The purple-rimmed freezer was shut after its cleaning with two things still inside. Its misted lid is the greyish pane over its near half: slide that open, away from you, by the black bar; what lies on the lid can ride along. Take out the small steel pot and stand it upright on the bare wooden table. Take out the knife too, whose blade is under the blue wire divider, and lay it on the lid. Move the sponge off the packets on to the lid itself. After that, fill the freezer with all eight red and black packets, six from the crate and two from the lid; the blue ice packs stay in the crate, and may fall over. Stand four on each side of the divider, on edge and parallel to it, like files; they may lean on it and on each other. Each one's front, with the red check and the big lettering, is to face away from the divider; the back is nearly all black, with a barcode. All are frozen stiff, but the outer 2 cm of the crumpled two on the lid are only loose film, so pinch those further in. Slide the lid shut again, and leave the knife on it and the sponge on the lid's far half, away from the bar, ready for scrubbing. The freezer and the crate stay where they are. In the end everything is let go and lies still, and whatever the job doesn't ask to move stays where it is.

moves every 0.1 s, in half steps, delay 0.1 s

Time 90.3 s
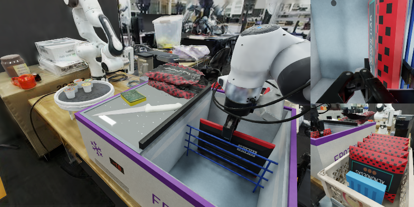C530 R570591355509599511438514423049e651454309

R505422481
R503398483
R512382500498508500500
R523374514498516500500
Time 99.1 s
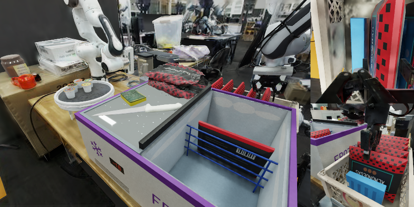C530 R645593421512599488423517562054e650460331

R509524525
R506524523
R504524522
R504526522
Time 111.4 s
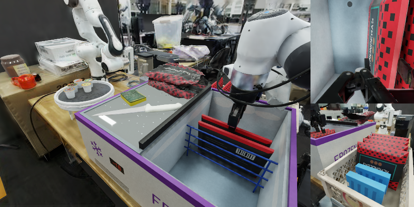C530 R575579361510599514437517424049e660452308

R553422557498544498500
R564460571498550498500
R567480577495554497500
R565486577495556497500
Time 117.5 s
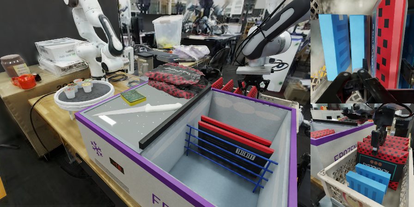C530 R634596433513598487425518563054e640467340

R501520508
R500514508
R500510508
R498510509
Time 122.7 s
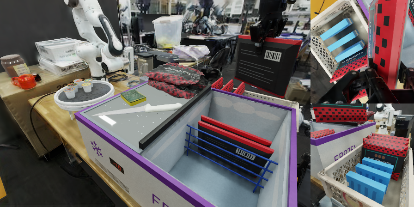C530 R602527395515599504409515462036e674452305

R466474435506460497490e530502474
R462476436506460499490
R463476442506462501490
R457478443507462503490
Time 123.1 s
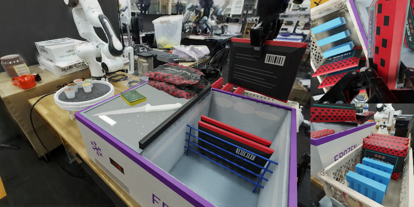C530 R594528384516599507418517445036e675452303

R454478439507460503490
R455478443505462503490
R460498448505466503490
R465518456505468505490
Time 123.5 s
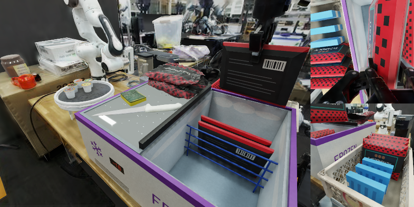C530 R585530374515598510430517431036e676452302

R473530464505474505490
R485544476505482503490
R496554489505488503490
R502550500505492503490
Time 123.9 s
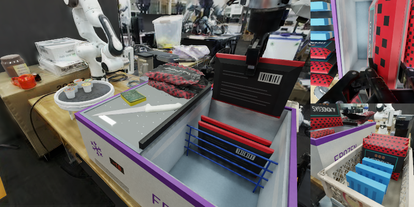C530 R581540369513599511437517424036e675452302

R503556506505494503490
R504560511505496503490
R503554516507498503490
R503558518507500503490
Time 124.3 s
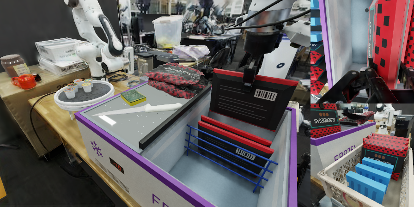C530 R581553367512599511439516423036e673452303

R503560518506500501490
R503554518506500501490
R503558518506502501490
R502562520509502502490
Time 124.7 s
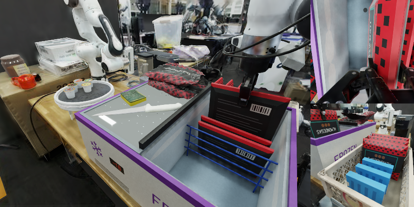C530 R582566367512599510440516422036e668452305

R500556520509502502490
R499558518509504502490
R499556518507504503490
R497548519507504503490
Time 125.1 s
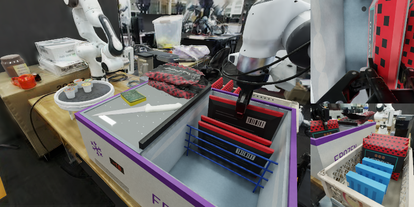C530 R582579367511599511440516422036e662452308

R497532519506504501490
R497522519508504500490
R495512517509504502490
R495506517509504502490
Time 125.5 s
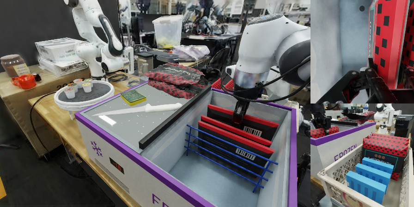C530 R582588367512599511440516422036e656453310

R497502517507504503490
R497500515507502503490
R497494515507502503490
R496492513507502503490
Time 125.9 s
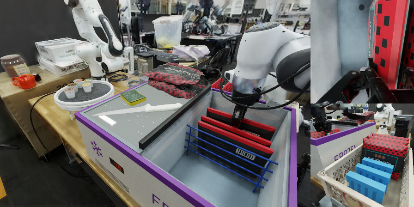C530 R582592368512599511439516422036e653453311

R496492513507502503490
R496494513507502503490
R496494511507502503490
R496492511506502501490
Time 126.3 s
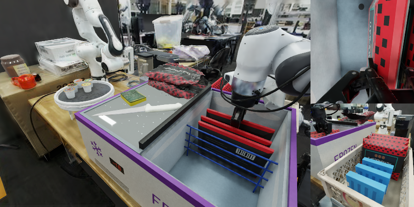C530 R582593368512599511439516422036e652454312

R496492511
R498490511
R498490511
R498490511
R498490509
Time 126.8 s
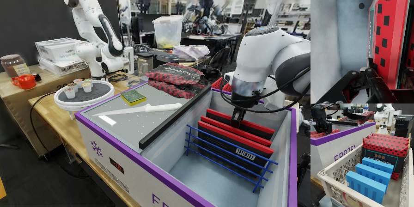C530 R582593369512599512439517422036e652454312

R497488507
R495488505
R494488503
R494488503
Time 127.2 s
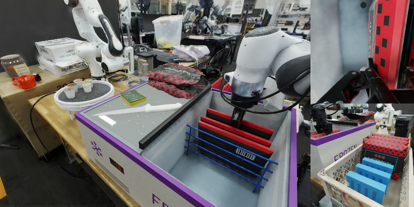C530 R582593369512598514439518423036e652454312

R496490503
R500492500
R502494500
R504496497
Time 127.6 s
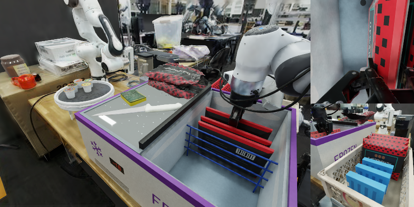C530 R581592370511598514438518423036e652454312

R506496497
R506498497
R506498497
R506500497
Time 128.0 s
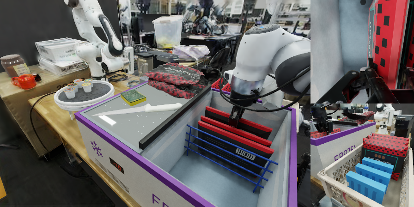C530 R581592370511598514438518423036e653454312

R506500497
R504500497
hold
hold
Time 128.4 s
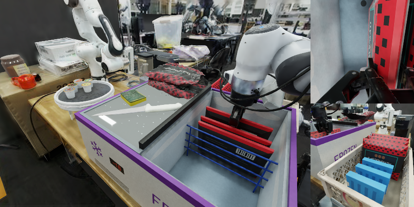C530 R582592370512598514438518423036e653454311

hold
R502510498
R500518498
R500518500500498502514
R496516501500498502513
R493512503500500502513
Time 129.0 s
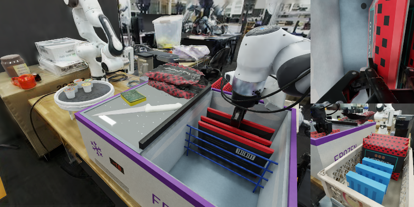C530 R583592369512598514439518423042e653454311

R493514503500500502506
R496520503
R500524502
R500524502
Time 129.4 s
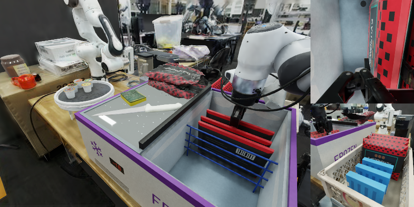C530 R582591369511598514439518423049e654453311

R500524502
R502522502
R502516502
R502512500
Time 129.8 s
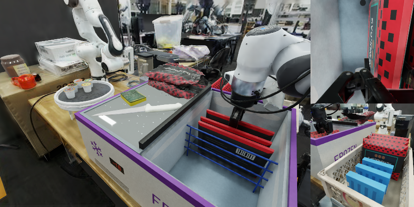C530 R582593370511598514439518423049e653454312

R499486494
R498462488
R495428485
R495396483
R501364494498508500500
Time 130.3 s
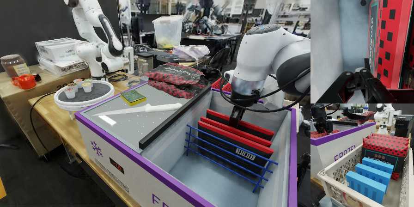C530 R581589370511598514439518423049e655453311

R509346504498514500500
R521378525498530502500
R530414541496542503500
R537452554496550501500
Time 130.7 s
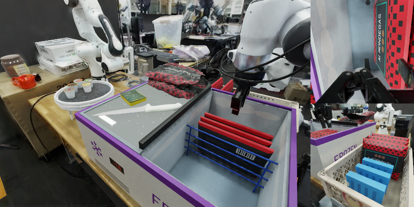C530 R582572374512598515431519430049e663452308

R536474560494554499500
R532480563494556499500
R526482564494556499500
R525482567496558499500
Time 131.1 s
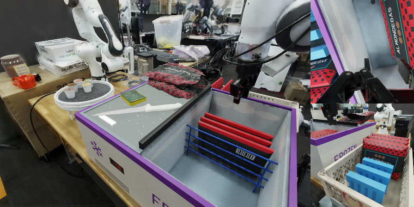C530 R589569385514598511415517451049e663452309

R523482567496558499500
R521482567496558499500
R520482565494556499500
R520484565494556499500
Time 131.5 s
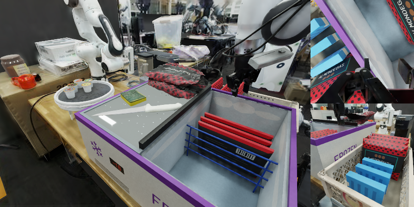C530 R593568396516599507404517476049e659453313

R521484567494556499500
R519486568494556499500
R519486568494556499500
R516488566494558499500
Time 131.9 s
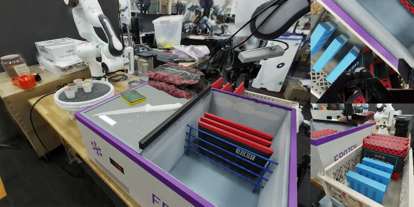C530 R599568408516599502401516503049e654455318

R516490566494558501500
R514492566494556501504
R515494568494556501500
R515494568494556501505
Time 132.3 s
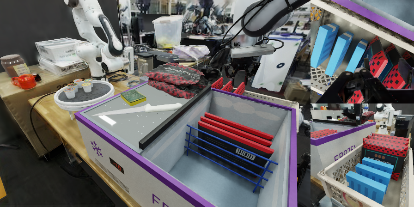C530 R603568419516599498406515531053e648457324

R513496569494556501500
R512504563494550501500
R510512555492540501500
R506516546492532501500
